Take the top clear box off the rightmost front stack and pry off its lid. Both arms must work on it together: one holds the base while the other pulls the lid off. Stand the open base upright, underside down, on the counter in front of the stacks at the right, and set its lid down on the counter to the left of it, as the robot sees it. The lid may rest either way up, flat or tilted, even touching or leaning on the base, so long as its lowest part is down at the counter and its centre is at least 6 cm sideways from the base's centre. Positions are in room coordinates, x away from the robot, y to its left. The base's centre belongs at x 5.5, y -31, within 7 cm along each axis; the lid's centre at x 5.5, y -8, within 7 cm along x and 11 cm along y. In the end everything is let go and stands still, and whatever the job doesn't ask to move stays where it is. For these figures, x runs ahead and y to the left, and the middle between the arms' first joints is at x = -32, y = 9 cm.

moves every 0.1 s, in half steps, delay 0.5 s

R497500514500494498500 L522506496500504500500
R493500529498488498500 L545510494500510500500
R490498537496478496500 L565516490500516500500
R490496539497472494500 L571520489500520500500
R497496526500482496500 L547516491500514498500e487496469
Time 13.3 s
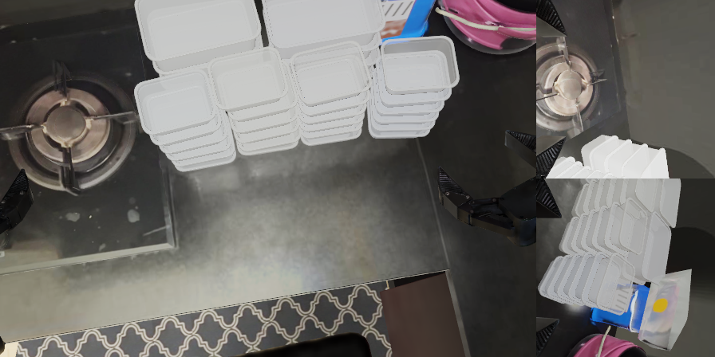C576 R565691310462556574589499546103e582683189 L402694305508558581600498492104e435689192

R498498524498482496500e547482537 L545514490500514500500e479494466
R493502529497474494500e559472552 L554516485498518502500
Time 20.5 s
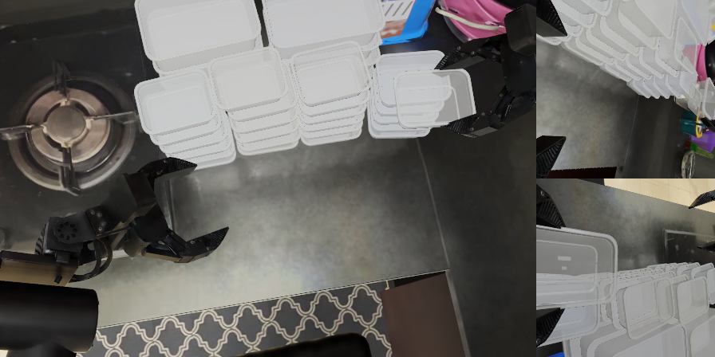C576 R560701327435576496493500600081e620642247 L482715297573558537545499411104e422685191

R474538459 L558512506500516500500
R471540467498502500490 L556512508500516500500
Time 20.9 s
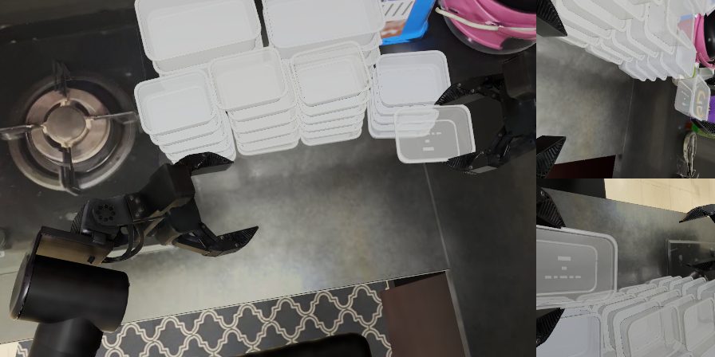C576 R559705316436577497496500600081e627636238 L494718298577557528535499406104e425686198

R474526483500502502490 L538506506500514500500e500488542
R471532487 L546510505500520500500e503484553
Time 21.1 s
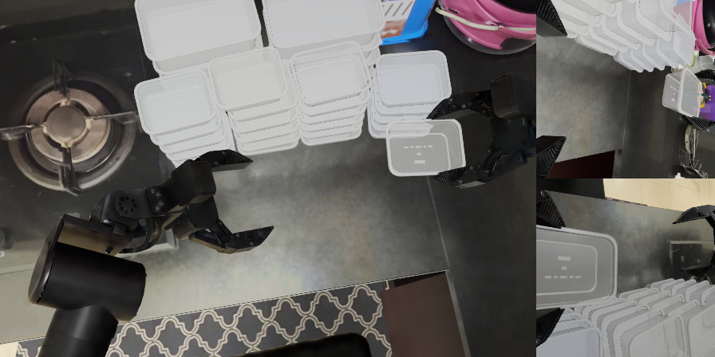C576 R557710312436577498497500600081e628635236 L501720299578557524529499404104e427686202

R466538479500502502490e491534491 L548512505502524502500
R468534483e491532491 L546508505502524500500
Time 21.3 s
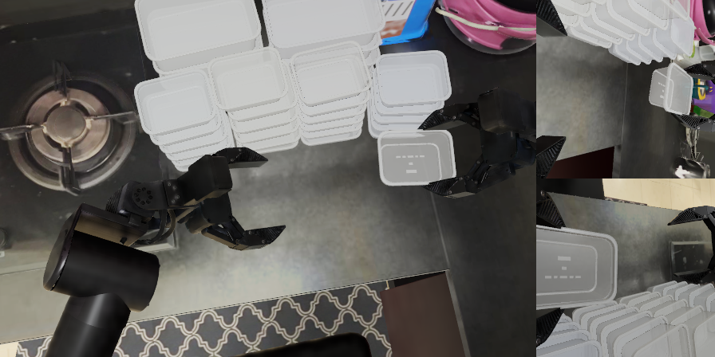C576 R554714309436577499498500600081e628636235 L507721299580557519523500403104e429686206

R471528485500504502490 L542506504500520500500
R475524487 L538506504500514500500
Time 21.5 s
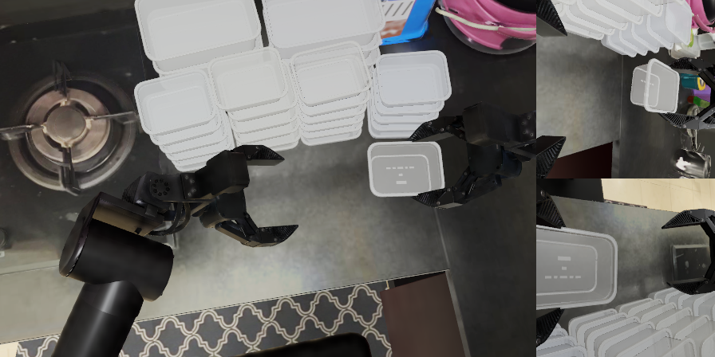C576 R552718307436577499498500600081e627638235 L512722300581557515518499402104e430685210

R477522488500502502490 L534504503502506500500e503486530
R479518490 L530506501e496488522
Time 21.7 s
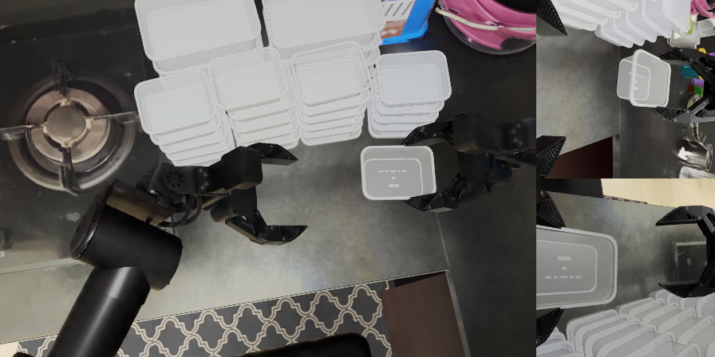C576 R549722306436577500499500600081e627640234 L516724300581558508511499401104e431683215

R487510493 L510506499
R488508495 L510504499
